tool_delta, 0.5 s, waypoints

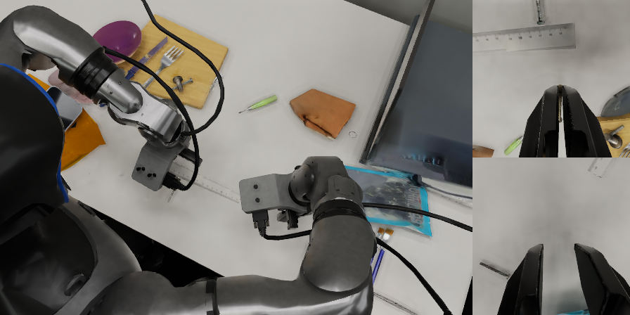R 74 701 166, -25 97 -4, -12 1 99, 24. L -100 703 275, 4 99 14, -87 -3 49, 3. Camera 756, 0 94 35, 100 0 0

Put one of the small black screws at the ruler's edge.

R446471491486510546502 L545480500501500496497
